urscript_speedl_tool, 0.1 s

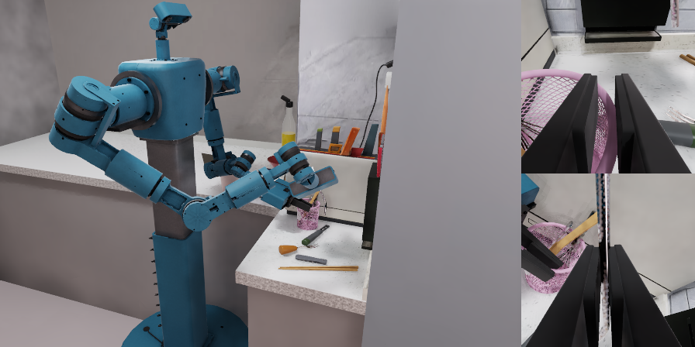R 195 498 1232, 27 46 85, 90 -44 -5, 5. L 168 599 1290, 86 29 -42, -43 -1 -90, 9. Camera 695, 0 34 94, 100 0 0

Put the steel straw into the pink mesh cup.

speedl(in_tool([0.089, 0.025, 0.049, -0.46, 0.50, 1.08]), a=5) # right
rq_move(255) # right
speedl(in_tool([0.000, 0.000, 0.000, 0.00, 0.00, 0.00]), a=5) # left
rq_move(234) # left
